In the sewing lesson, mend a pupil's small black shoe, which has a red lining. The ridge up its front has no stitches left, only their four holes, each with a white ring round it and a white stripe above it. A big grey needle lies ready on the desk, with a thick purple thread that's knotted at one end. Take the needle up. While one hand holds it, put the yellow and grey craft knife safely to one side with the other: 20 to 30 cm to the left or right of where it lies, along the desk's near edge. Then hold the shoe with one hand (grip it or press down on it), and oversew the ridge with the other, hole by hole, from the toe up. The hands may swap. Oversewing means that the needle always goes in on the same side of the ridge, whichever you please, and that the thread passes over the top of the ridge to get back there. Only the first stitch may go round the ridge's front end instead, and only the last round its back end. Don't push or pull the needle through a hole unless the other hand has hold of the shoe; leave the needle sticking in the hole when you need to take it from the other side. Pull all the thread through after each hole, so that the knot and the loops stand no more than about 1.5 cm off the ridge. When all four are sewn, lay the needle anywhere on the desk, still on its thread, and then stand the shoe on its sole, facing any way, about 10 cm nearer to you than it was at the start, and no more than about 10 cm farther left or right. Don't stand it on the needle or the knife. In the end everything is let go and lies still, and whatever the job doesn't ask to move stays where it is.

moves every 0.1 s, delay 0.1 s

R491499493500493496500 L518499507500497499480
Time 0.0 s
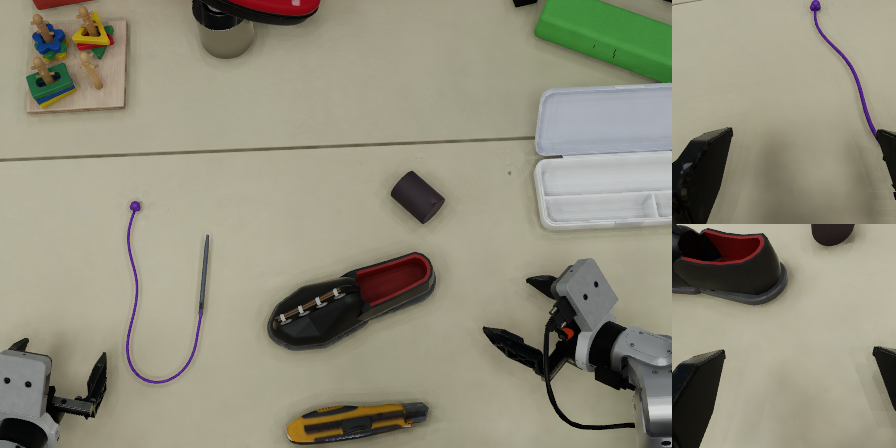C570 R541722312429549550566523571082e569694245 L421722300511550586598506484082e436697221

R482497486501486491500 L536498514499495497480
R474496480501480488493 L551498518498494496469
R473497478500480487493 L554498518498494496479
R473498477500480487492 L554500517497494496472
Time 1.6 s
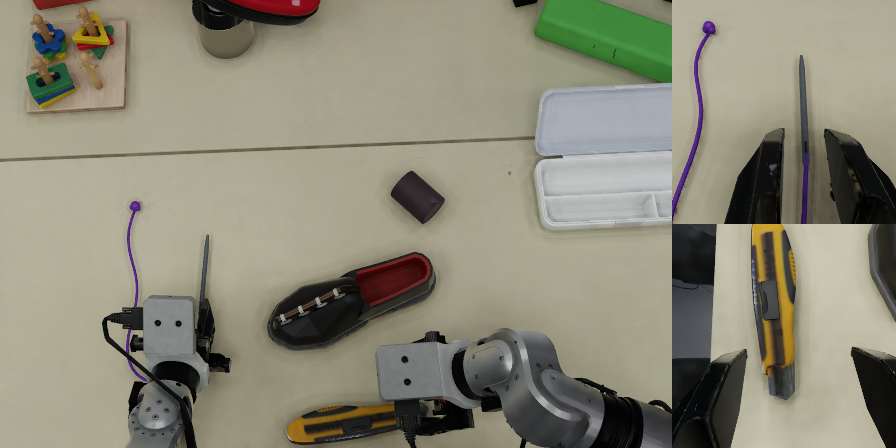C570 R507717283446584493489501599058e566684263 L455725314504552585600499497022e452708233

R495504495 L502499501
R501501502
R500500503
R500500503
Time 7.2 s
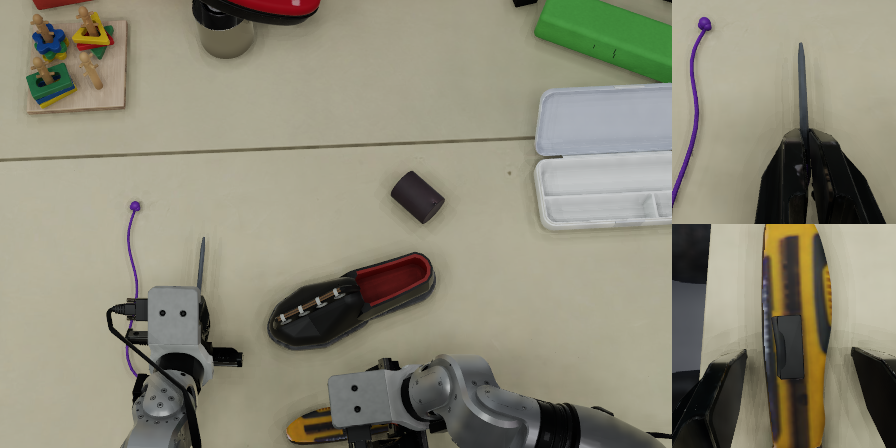C570 R500730281448585493487501599058e559691265 L455723315502555583600499498005e452708237

L499489506505500500496
L499494503
L500498501
hold
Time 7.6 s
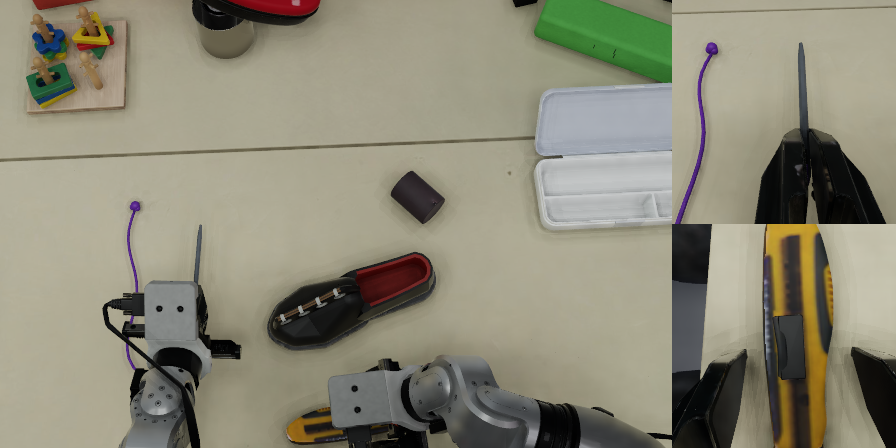C570 R500730281448585493487501599058e559691264 L455721317502552585600499498005e452708238

hold
hold
hold
R500500500500500500460
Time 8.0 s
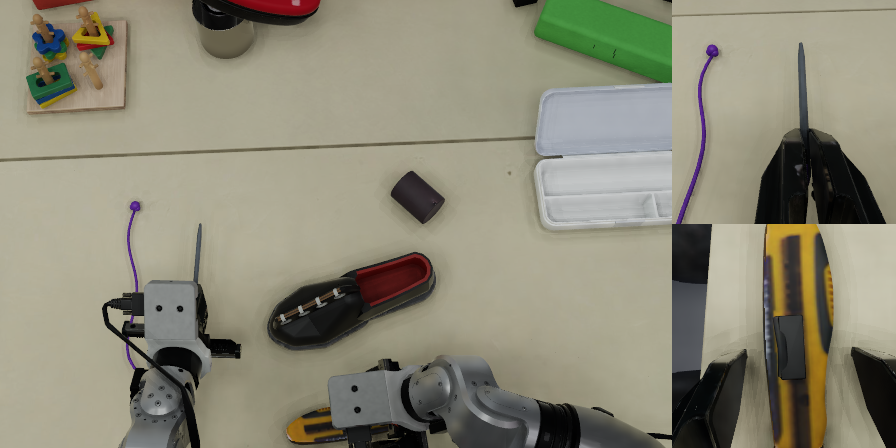C570 R500730281448585493487501599058e559691264 L455720317502551586600499498005e452708238

R500500500500500500460
R500500500500500500460
R500500500500500500468
R500500500500500500468
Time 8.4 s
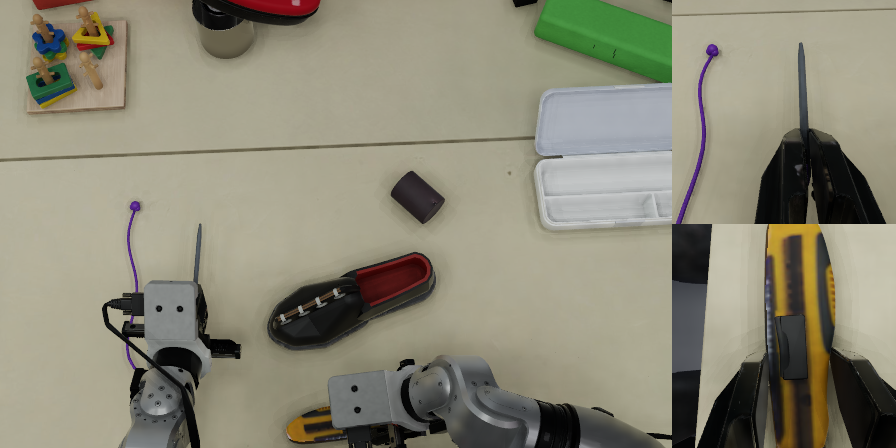C570 R500730281448585493487501599032e560690264 L455720317502552586600499498005e452708238

R500500500500500500468
R513483500
R525467500500502500490
R542468501500505501490
R549479500500506502490
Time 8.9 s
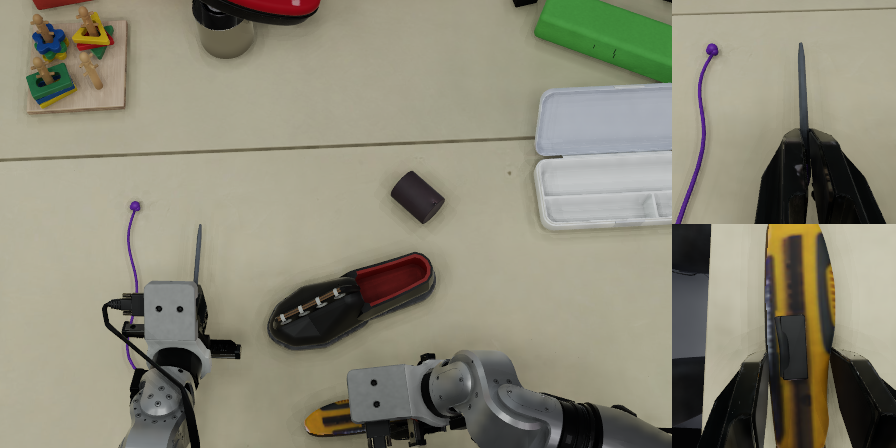C570 R511724282450587496493501600032e568685259 L455721317502552586600499498005e452708238

R556490501501508502490
R554490503502507503490
R554490505503507503490
R556491508504508503490
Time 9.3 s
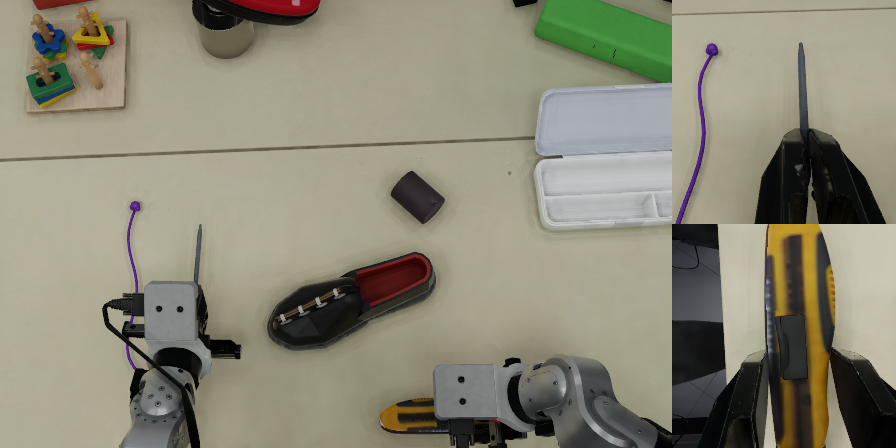C570 R530723282450587498502503600032e577679248 L455721317502552586600499498005e452708238

R556491509504508503490
R557490510504509503490
R559490510504509502490
R561491509504509501490
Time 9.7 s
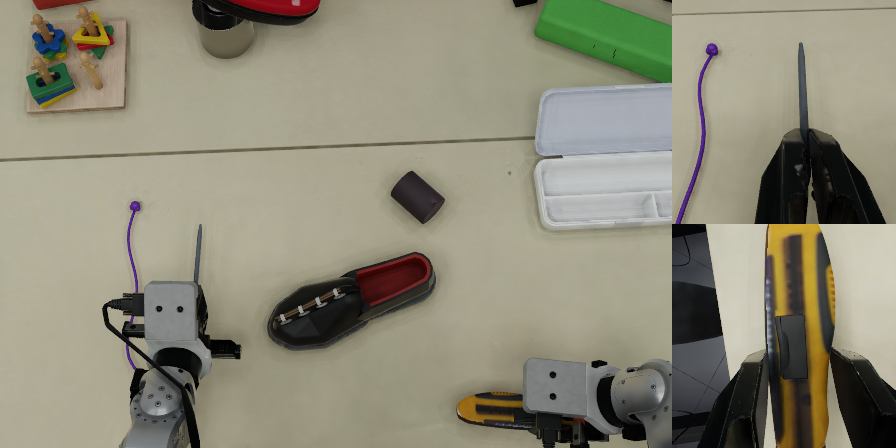C570 R553723283449586505514503599032e581673238 L455721317502552586600499498005e452708238

R557503508504507500490
R553515507503506500490
R535520503502503500490
R520520499
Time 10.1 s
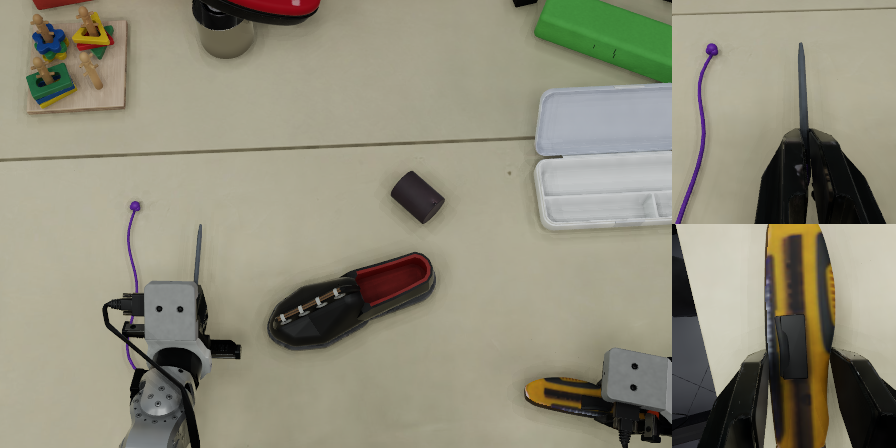C570 R567728285448585510520500598032e581675237 L455721317502552586600499498005e452708238

R507511498
R504503500
R504499500500501499518
R503499500500501499518
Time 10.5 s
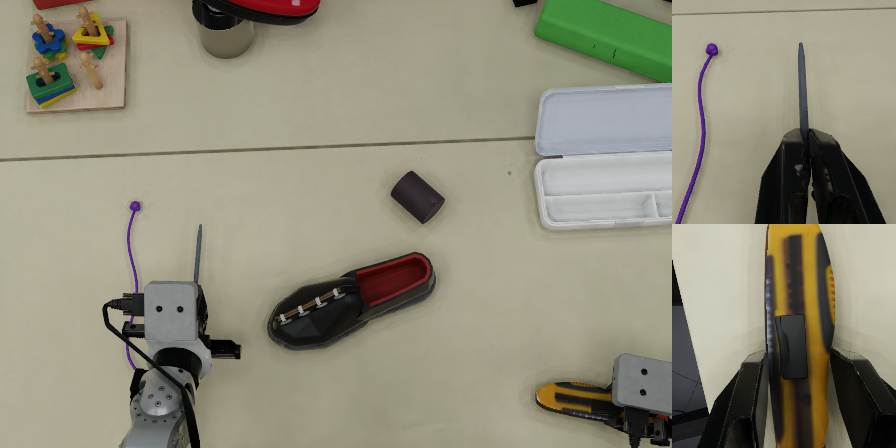C570 R568730285448585510519501598040e580677237 L455721317502552586600499498005e452708238

R503499500500501499516
R503498500
R502498500
R502498500
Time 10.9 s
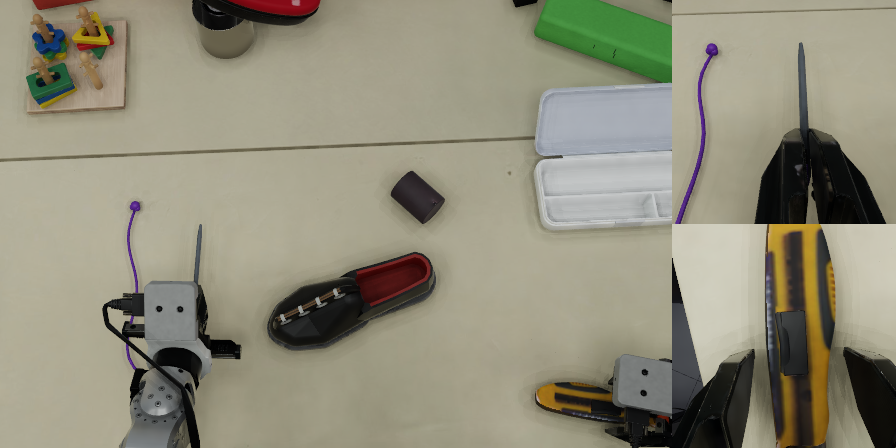C570 R568730285449585509519501598049e580677237 L455721317502552586600499498005e452708238

hold
R497476504
R493454506500500502500
R474457519501499505509e505475509
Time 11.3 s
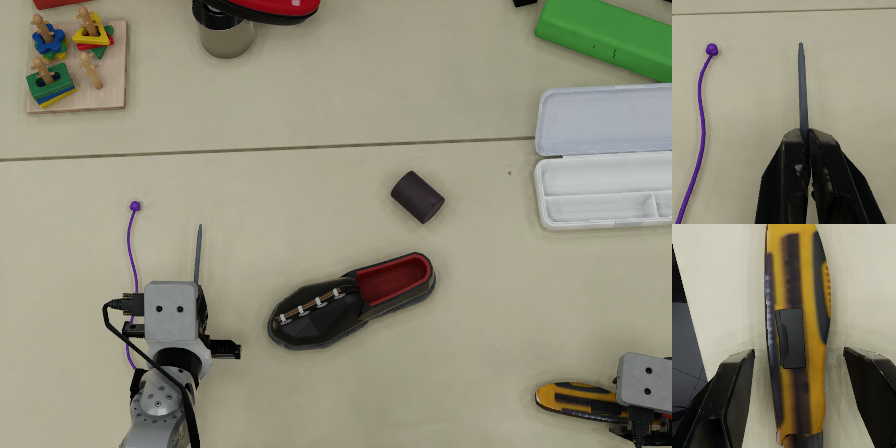C570 R568721286449586510519500598051e581674239 L455721317502552586600499498005e452708238

R455473531503499510509e499494521
R444491535502499512512
R444501532499500511508
R446504532498500510512
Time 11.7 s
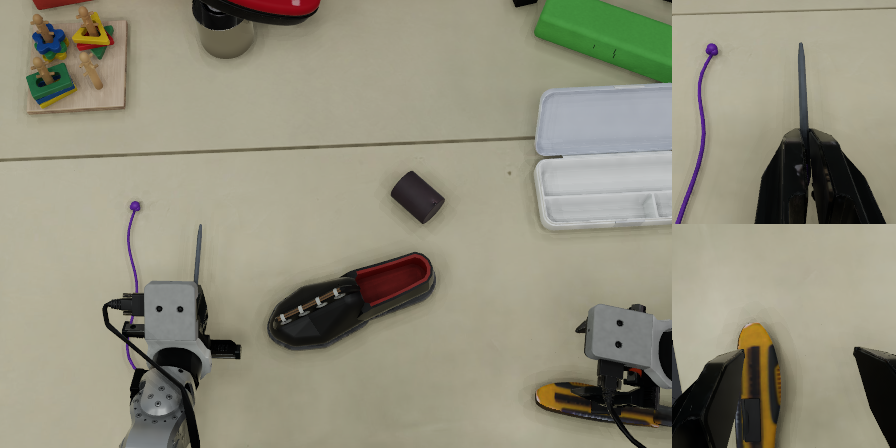C570 R550715298438577513518498598064e579673246 L455721317502552586600499498005e452708238

R448505533499499508509
R449505534499499508512
R450504535500499508508
R459504530500500505506
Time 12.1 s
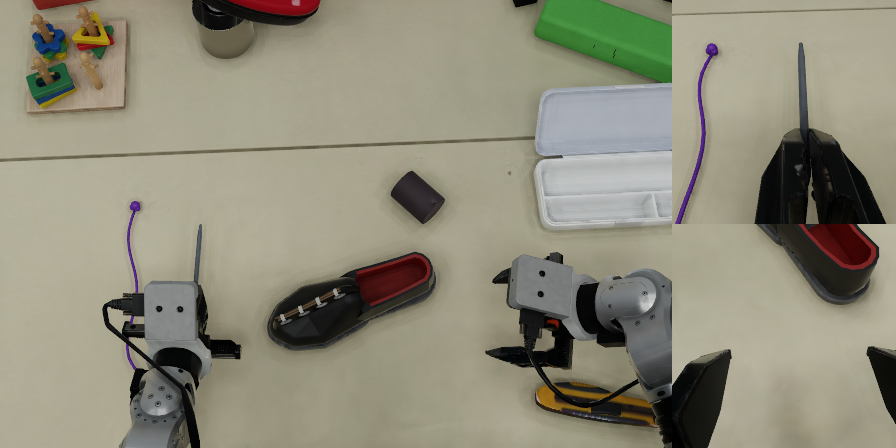C570 R530715309428568511516501599079e572680258 L455721317502552586600499498005e452708238

R467504525
R474503520
R475501518
R485501511
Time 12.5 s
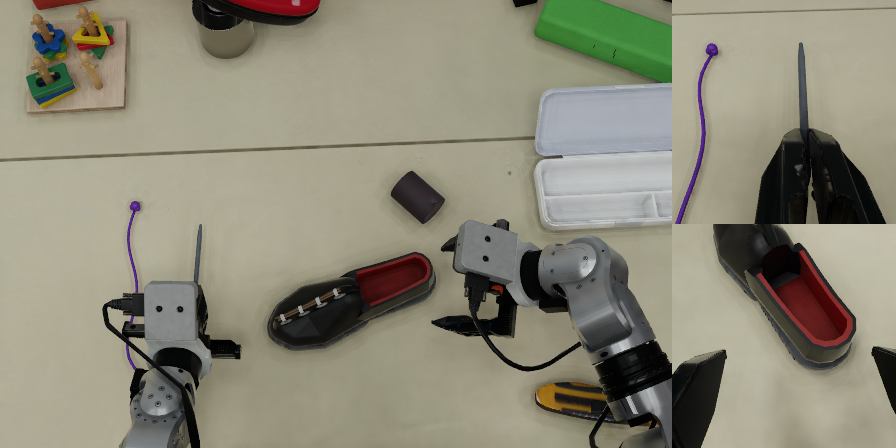C570 R519716317427567511517502598081e564683266 L455721317502552586600499498005e452708238

R493500506
R498499503
R496497502
R495497502
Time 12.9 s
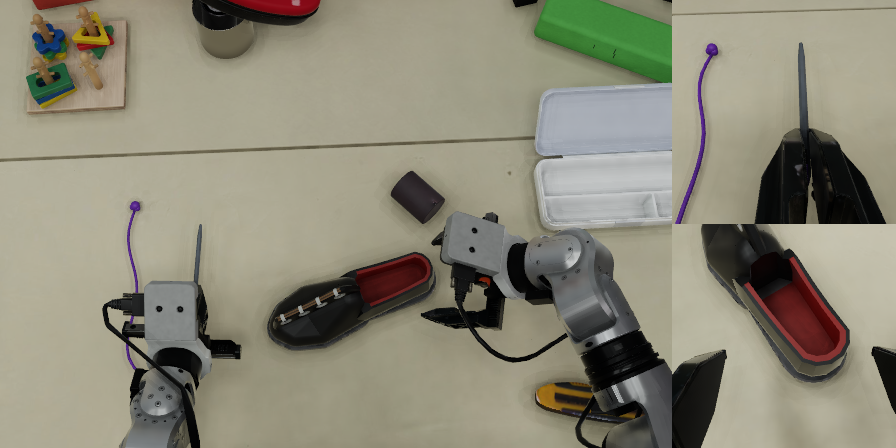C570 R519717318427568512518503598081e562683268 L455721317502552586600499498005e452708238

R495496502502498500500
R496497501
R497498501
R498499500
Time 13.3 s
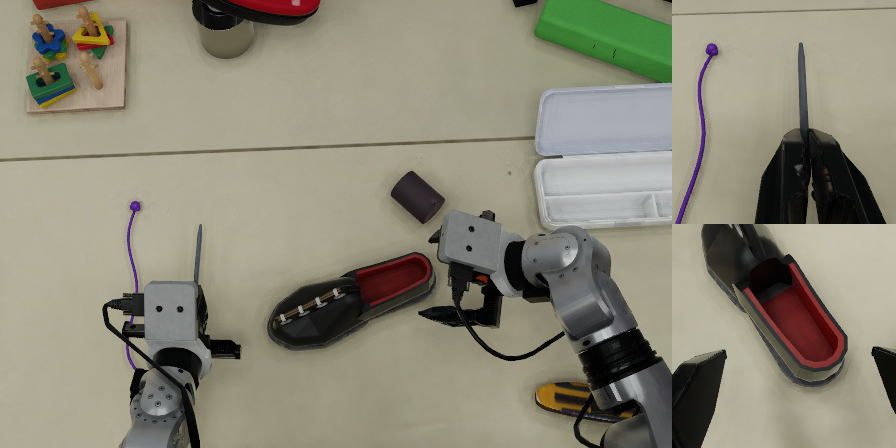C570 R518716318427567512517502599081e562683268 L455721317502552586600499498005e452708238

hold
hold
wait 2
R487510504
R475521508
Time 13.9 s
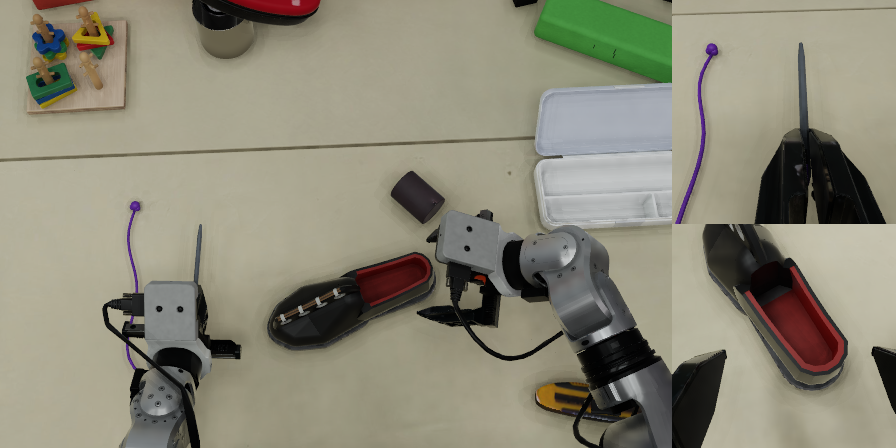C570 R516717318427567512517501599081e560684269 L455721317502552586600499498005e452708238

R476528507
R488529505
R495519493501502500500
R496510481501502502500
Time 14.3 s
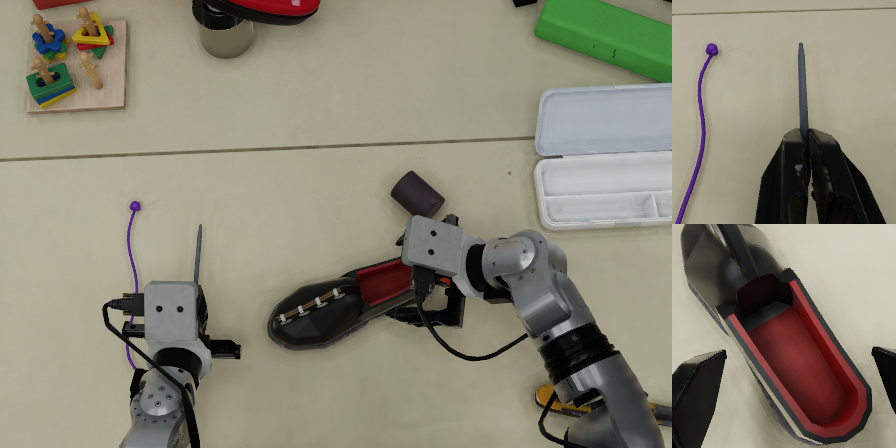C570 R509725319427567512517501598081e557688268 L455721317502552586600499498005e452708238

R495501471503506508500
R491495468505510514500
R489492466506512518500
R489489469508512519500
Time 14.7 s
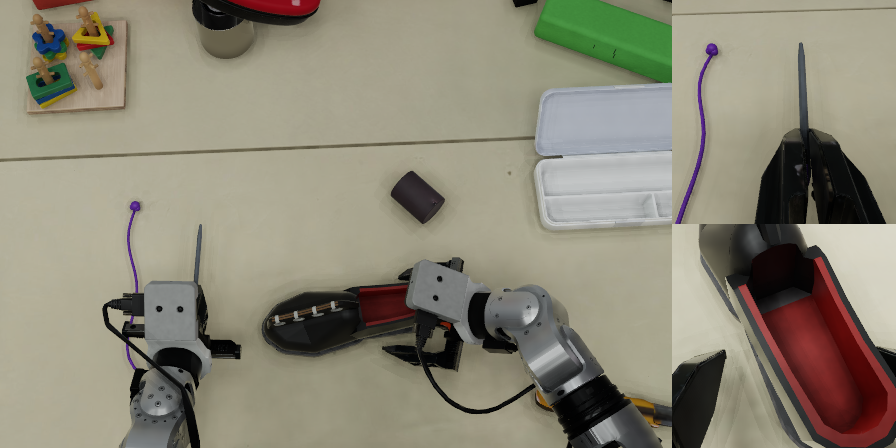C570 R509728307422558522527500596081e562694256 L455721317502552586600499498005e452708238

R490489470508512518500
R490489469509513519500
R490489471507509514500
R491490473505505510500
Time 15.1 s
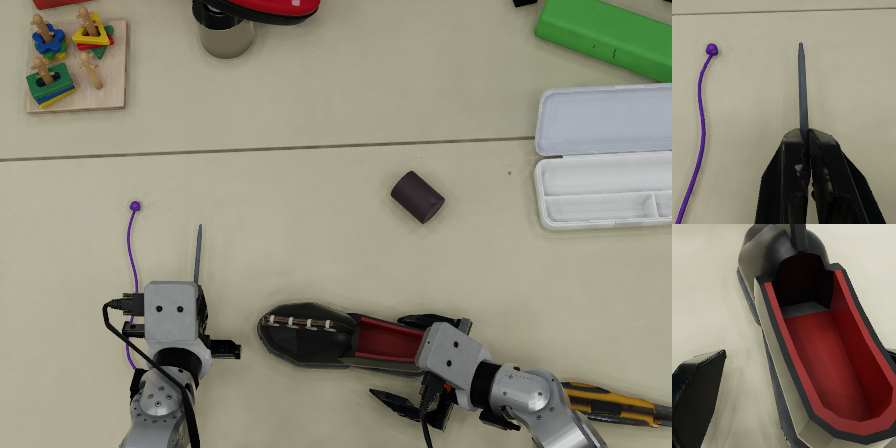C570 R507727296416540538542501591081e564699241 L455721317502552586600499498005e452708238

R494493484503501504500
R496497491
R498500495
R499502495
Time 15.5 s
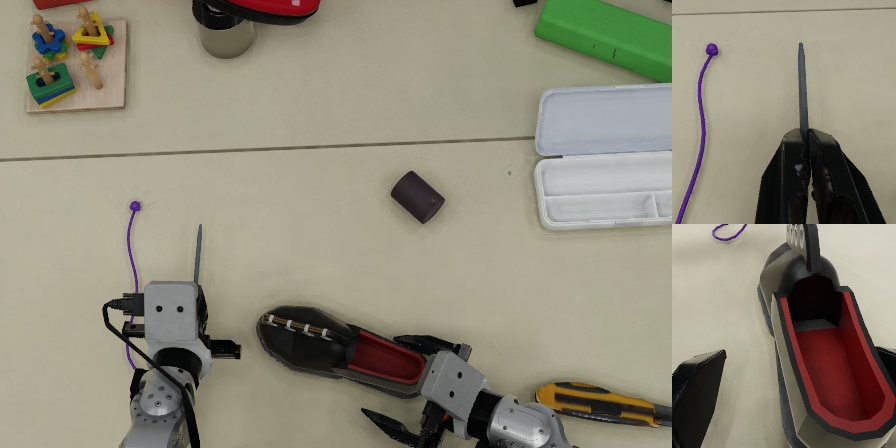C570 R505724293415535540543500590081e565700235 L455721317502552586600499498005e452708238

R499502495
R499503495
R499502496
R499502497
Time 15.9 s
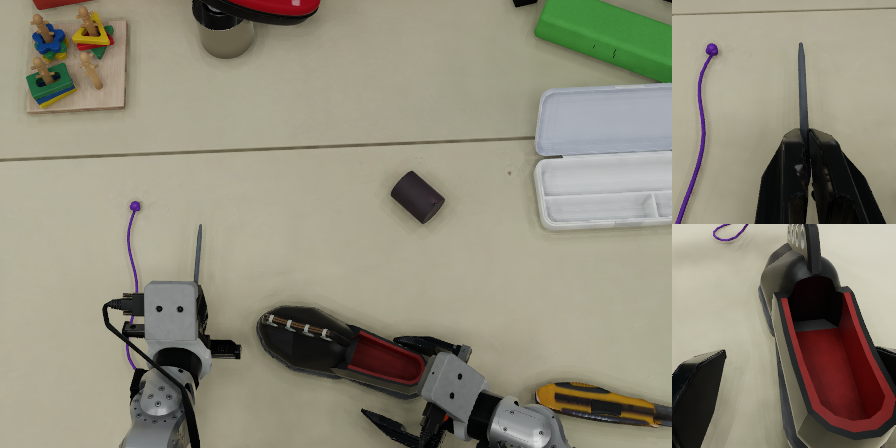C570 R505724293415535540543500590081e565700235 L455721317502552586600499498005e452708238

R499502498
R499501498
hold
hold
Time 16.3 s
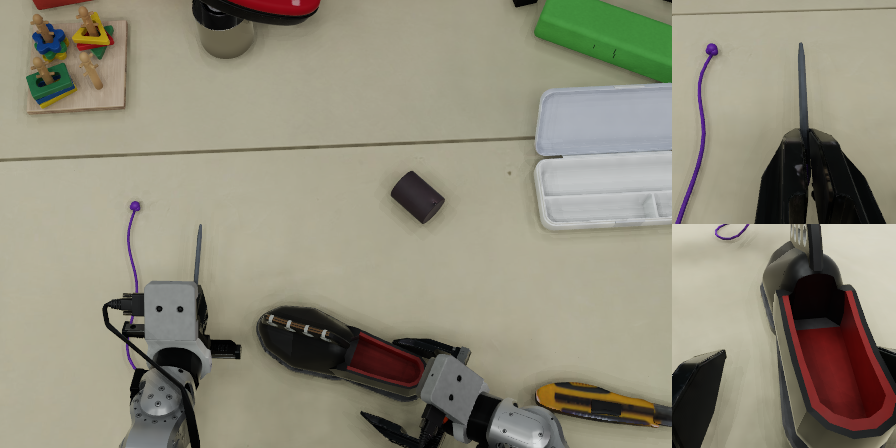C570 R505725292415535540543501590081e565700234 L455721317502552586600499498005e452708238

hold
hold
R500499503502500503495 L502498489500507496496
R500498506503499506495 L504497477501514492496
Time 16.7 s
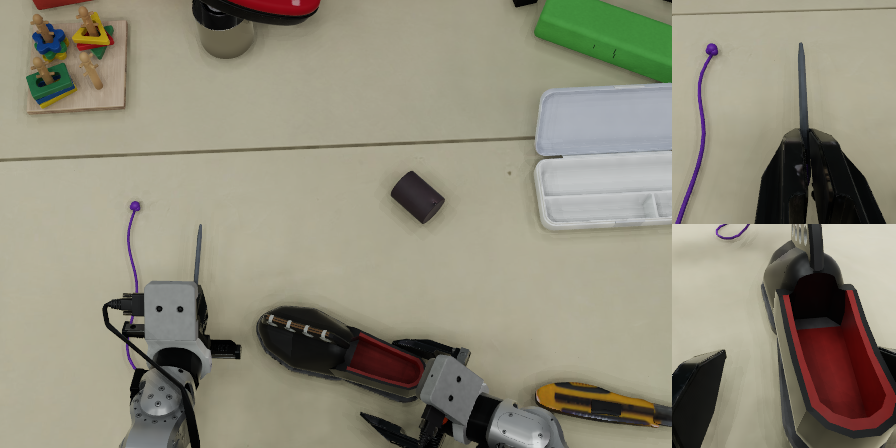C570 R505725292415533540543501590078e564700235 L455721314507553585600497494005e450707234

R500497509504498509491 L505492469503519489496
R501495511505498509494 L507488470504521488496
R501494512506499510491 L507486470505521488496
R501493511506499510494 L506487470504521487496
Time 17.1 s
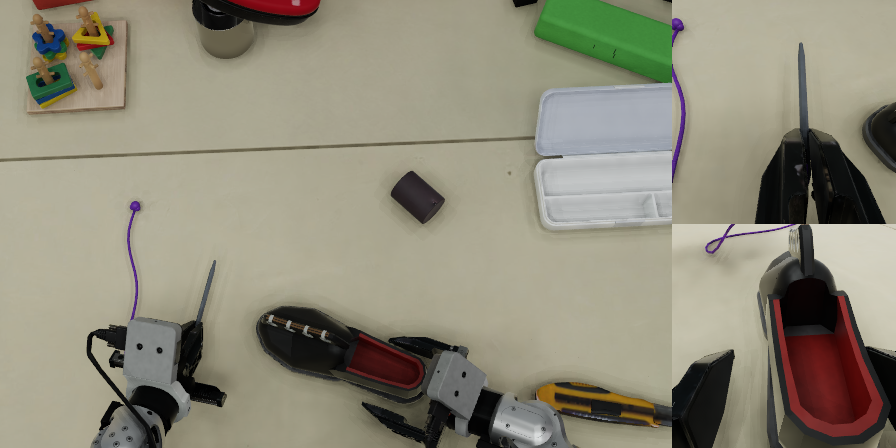C570 R505725294411525539540501592069e563701235 L457720304530549581595486473005e445704225

R501494508504500507500 L505488470504521487496
R501496505503500504500 L503489470504520487496
R501496503501500502460 L501492481503512491496
R500496503501501502460 L499494492503505496496
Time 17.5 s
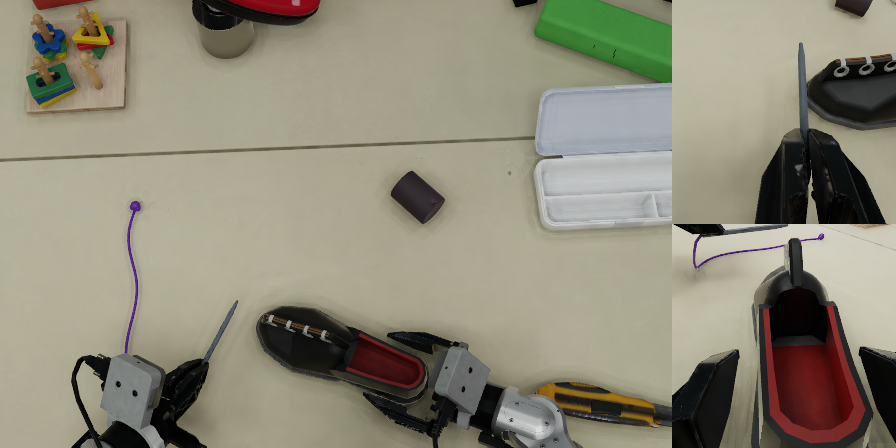C570 R505724296410519539539500592053e561702236 L460718293555540573584475451005e441700217

R500496503501501501460 L498496499
R500496503501501501460 L497498500
R500497502501500501460 L496499500
R500497502501500501460 L496499500
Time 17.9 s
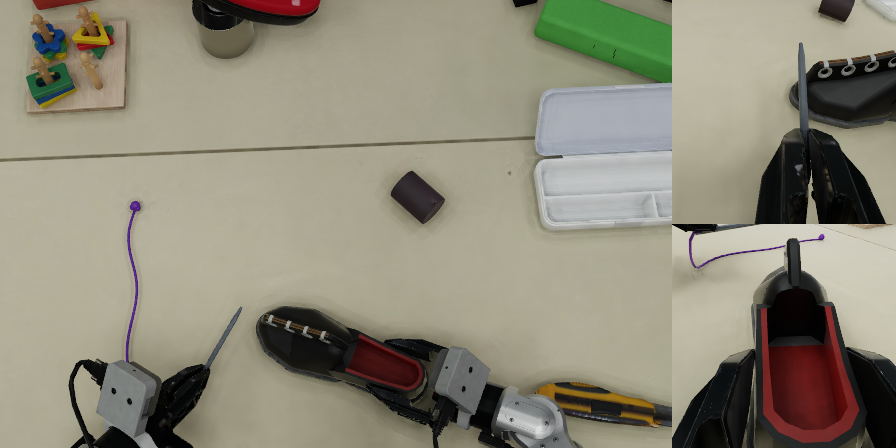C570 R505724296410519539540501592049e561702236 L460717293556539573583475450005e441699216

R508497502501502501490 L508502497
R516498502501504501490 L520505494
R522499501500505500490 L530506492
R523500501500505500490 L532507492
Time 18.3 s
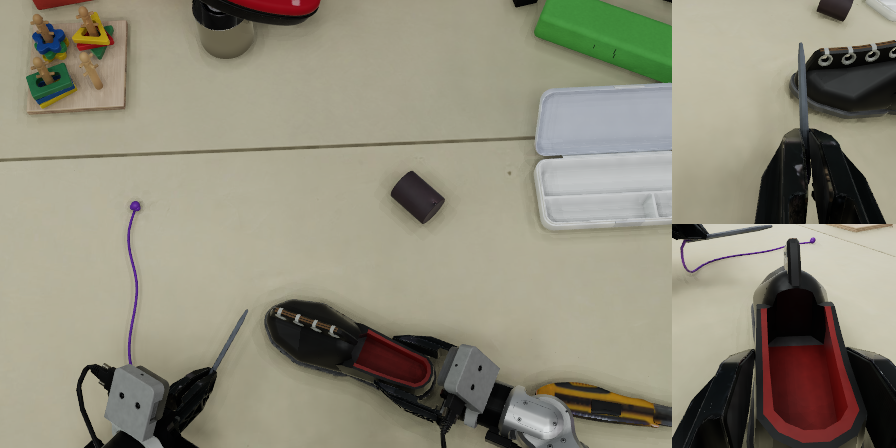C570 R510724297412519543544501590049e562701235 L466718292555538574583475451005e444700214

R523501501500505500490 L533507491
R523500501501505501490 L533507491
R524501501500505500490 L533507492
R524500501500505500490 L533507494
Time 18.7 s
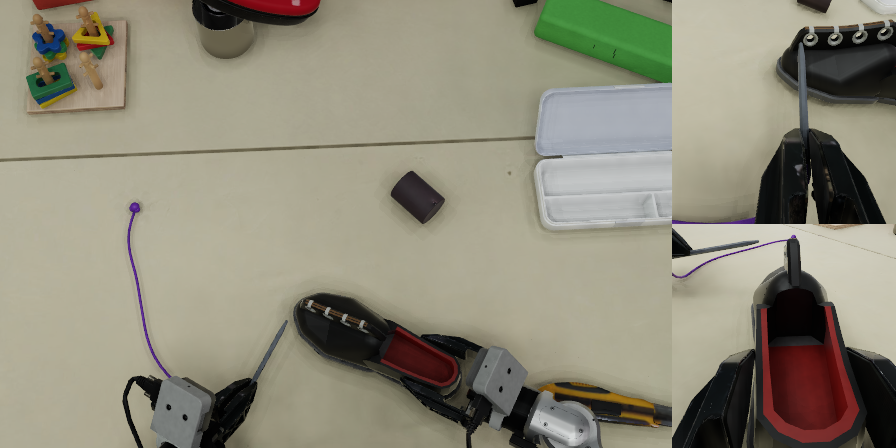C570 R517723297414518548549501587049e564700233 L476721290555539574583475451005e448702213

R517500500500504500490 L528505501
R509500500 L523504508
R503501499 L515502508
R502501499 L508504502
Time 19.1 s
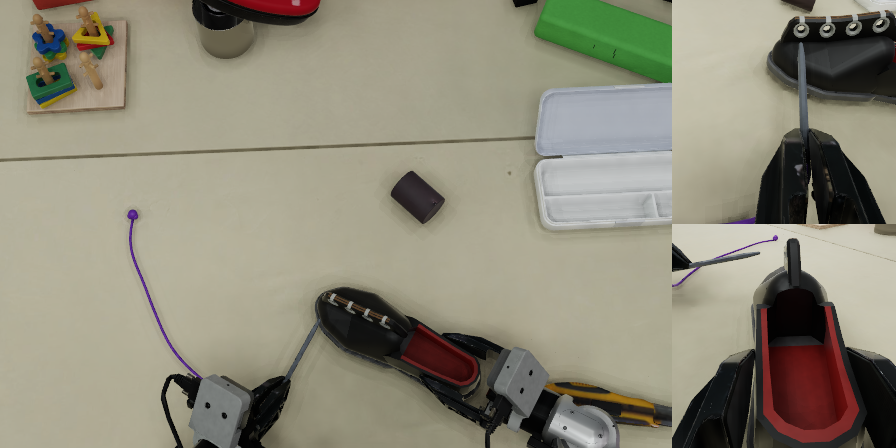C570 R520723298415517550551501586049e565699232 L482722292555539574583476450005e451704214

R502501499 L504502499
R502502499 L504500499
R502501500 L504500499
L504500499
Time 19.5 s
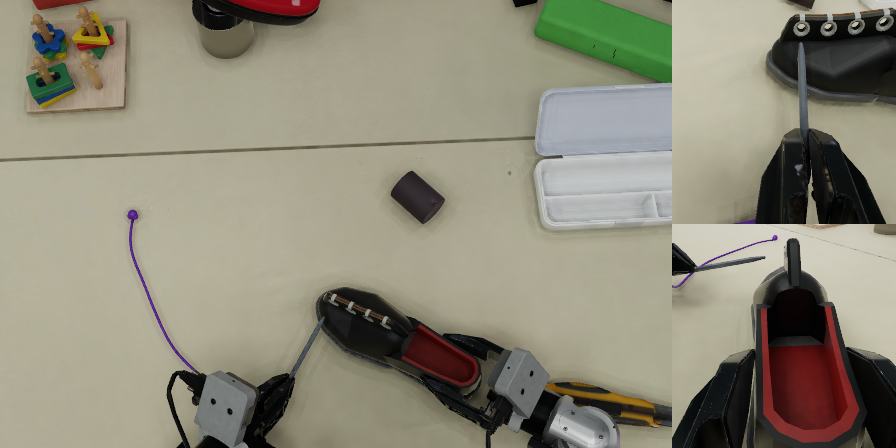C570 R520723298415518550551501586049e565699232 L482722292555539573583475450005e451704214

L503500500
L502499500
hold
hold
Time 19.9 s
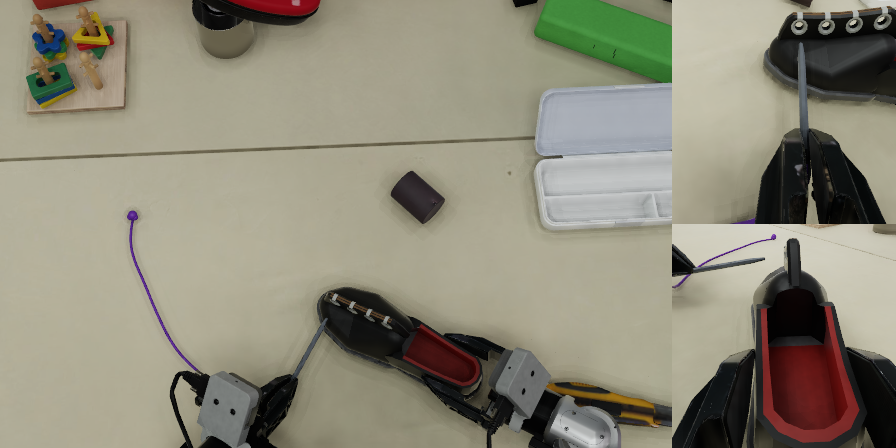C570 R520724298415518550551501586049e565699232 L483722292556539573583475450005e451704215

hold
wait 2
L501499503499500500496
L502499505498500501496
L503499507497500501496
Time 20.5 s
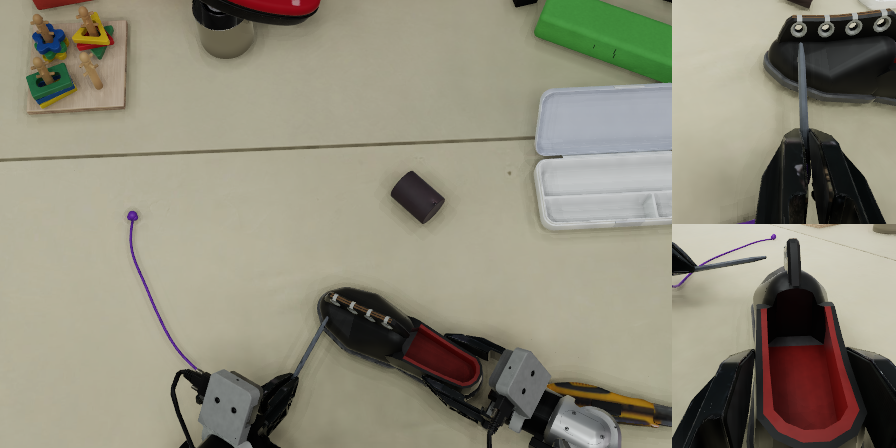C570 R520724298415518550551501586049e565699232 L483722293555540573583476450005e451705217

L503499506497500501496
L505499507
L505499508
L507500509
